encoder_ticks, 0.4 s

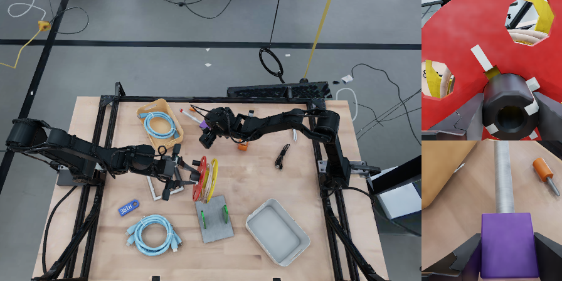R joints -20 121 69 10 12 10, 214 27 53, 44 62 -65, 81 -58 0, 34. L joints -4 78 27 36 4 10, -40 62 182, -13 -96 -26, -97 17 -14, 34. Camera -301 6 1029, 42 0 -91, 1 -100 0
1825,3422,2829,2162,2180,2167,34,2005,2934,2359,2455,2096,2162,34

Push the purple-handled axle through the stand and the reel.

1863,3148,2481,2281,2093,2104,22,1780,3143,2363,2831,1638,2042,17
